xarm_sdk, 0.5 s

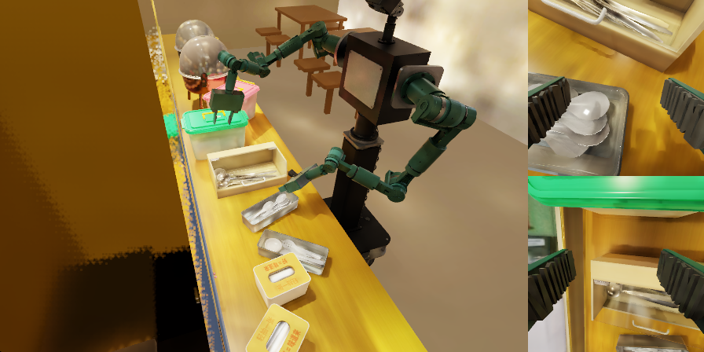R 605 -266 286, 25 -15 -96, -97 -8 -24, 70. L 382 89 103, 31 -62 -72, -87 -49 4, 80. Camera 802 1058 1012, -23 -74 -63, -95 30 0
right.set_servo_cartesian([605.3, -265.6, 286.0, -166.1, -9.3, -87.3])
right.set_gripper_position(741)
left.set_servo_cartesian([382.2, 88.9, 102.7, 176.7, -43.5, -58.5])
left.set_gripper_position(850)

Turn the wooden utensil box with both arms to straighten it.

right.set_servo_cartesian([605.3, -265.5, 286.0, -166.1, -9.3, -87.3])
right.set_gripper_position(742)
left.set_servo_cartesian([352.4, 32.0, 116.6, 180.3, -35.4, -88.4])
